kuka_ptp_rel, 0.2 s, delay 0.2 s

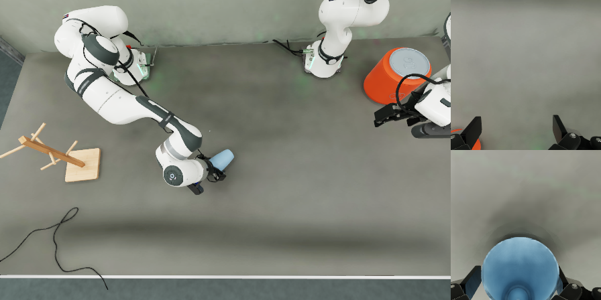R joints 7 62 37 -73 -7 122 78, 544 -44 33, -33 32 -89, -70 -71 0, 89. L joints -6 0 2 -94 -1 91 -3, 542 489 440, -5 -2 -100, 0 -100 2, 89. Camera 820 42 1047, -33 -4 -94, 1 100 -5

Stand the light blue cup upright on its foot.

R: PTP_REL {A1 0.20, A2 0.35, A3 -0.12, A4 0.72, A5 0.20, A6 -0.71, A7 -0.42}
R: GRIP(47.6)
